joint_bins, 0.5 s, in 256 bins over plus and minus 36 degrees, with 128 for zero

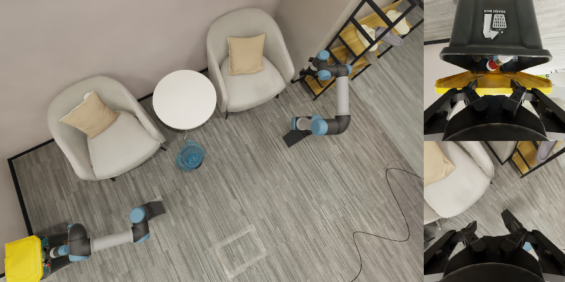R joints -205 -113 97 -72 -90 17, 332 -856 274, -3 1 -100, -67 -74 1, 85. L joints -104 -27 83 -212 -87 -181, 74 1726 -102, 18 91 -38, -98 19 0, 81. Camera -149 265 1869, 22 -11 -97, -46 -89 0

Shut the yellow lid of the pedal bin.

128 128 128 128 128 128 255 128 134 131 121 129 129 242
